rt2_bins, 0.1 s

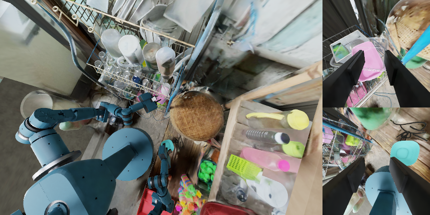R 406 -140 299, 32 34 -88, -23 -88 -42, 41. L 602 210 379, 81 -6 -58, -14 -98 -10, 34. Camera 495 24 1256, 9 12 -99, 80 -60 0

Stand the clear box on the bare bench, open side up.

0 128 128 128 128 128 128 110 127 124 128 131 128 123 134
